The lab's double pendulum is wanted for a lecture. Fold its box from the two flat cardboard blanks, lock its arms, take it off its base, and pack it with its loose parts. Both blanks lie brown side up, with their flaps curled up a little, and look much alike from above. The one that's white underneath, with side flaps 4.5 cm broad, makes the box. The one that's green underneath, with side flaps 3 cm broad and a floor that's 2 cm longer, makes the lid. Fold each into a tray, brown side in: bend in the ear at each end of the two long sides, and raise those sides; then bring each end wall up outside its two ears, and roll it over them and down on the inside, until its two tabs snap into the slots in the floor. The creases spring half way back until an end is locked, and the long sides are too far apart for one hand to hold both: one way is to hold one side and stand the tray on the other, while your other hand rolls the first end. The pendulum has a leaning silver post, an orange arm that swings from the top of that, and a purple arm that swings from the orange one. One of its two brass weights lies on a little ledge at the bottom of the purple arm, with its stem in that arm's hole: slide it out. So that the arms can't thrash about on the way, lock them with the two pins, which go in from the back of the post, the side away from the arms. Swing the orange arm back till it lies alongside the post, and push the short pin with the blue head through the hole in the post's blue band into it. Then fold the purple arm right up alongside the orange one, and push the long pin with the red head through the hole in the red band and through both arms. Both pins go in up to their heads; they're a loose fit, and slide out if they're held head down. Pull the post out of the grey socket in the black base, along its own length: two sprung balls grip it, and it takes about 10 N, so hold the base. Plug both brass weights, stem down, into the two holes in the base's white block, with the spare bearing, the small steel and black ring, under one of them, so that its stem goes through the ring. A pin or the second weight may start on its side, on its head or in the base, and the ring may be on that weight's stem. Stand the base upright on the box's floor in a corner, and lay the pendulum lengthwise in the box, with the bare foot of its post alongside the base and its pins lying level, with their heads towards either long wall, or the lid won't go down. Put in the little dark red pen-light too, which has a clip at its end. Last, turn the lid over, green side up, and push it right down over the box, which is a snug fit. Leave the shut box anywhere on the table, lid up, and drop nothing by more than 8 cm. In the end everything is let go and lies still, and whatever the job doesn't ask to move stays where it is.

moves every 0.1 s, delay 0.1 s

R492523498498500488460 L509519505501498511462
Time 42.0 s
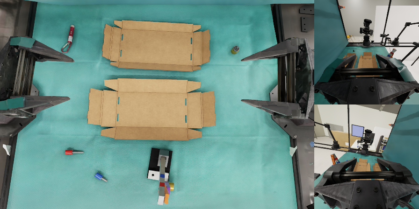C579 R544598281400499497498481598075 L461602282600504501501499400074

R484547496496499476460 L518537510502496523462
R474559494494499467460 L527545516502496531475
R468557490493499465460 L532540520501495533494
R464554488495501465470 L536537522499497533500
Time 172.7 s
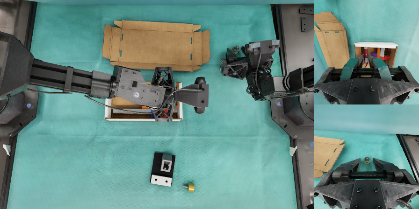C579 R571669336488550586599498515046 L513668293518595527500527404013

L497507500
L498504501
hold
hold
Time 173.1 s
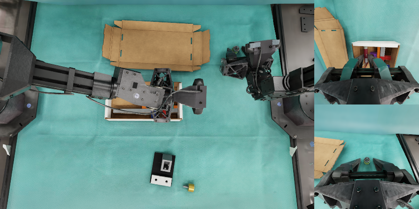C579 R571668336488550586599498515046 L512670293517595527499527404013

hold
hold
R500500500500500500460 L500501501501499501514
R500500500500500500460 L500500500500499500509
R499500500500500500468 L501499500500500500506
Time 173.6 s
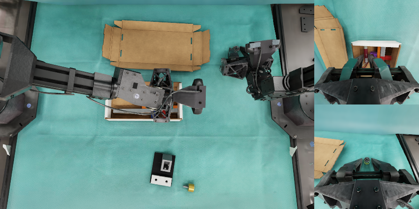C579 R571668336488550586599498515027 L512670293516595527500528404018

R501500500500500500479 L502498499
R500500501500500500479 L502497499
R500500501500500500479 L501498499
L501498499
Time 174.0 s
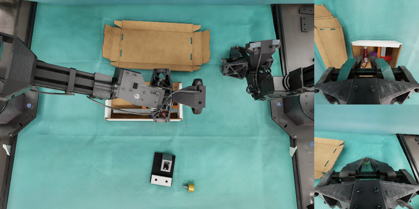C579 R571668336489550586599498514022 L512670293516595527500528404021

L502498500
L500489497
L499481495
L495470494
L494460493
R500487499 L489452493
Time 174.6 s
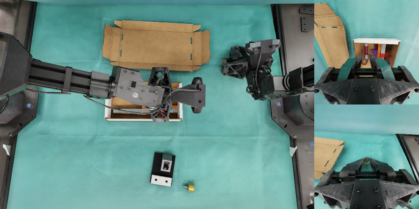C579 R571668336488549586599498514022 L510664292515595527501528404021

R499474499 L483450494
R483476483491492511490 L469462484498490498500
R467483466483484523490 L458475474495480498500
R461492451474479527490 L452487465493470497500
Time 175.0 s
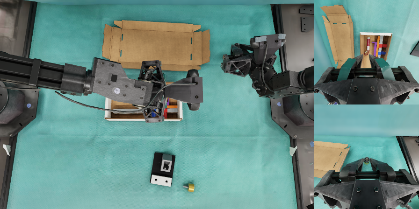C579 R566661332476555580597513520022 L502651288514595527514525404021

R462497445470478526490 L451492464492464496500
R464500441466480521490 L451495465493462496500
R466502439465480515490 L450496466493462496500
R473501436465480507490 L450497466494463497500
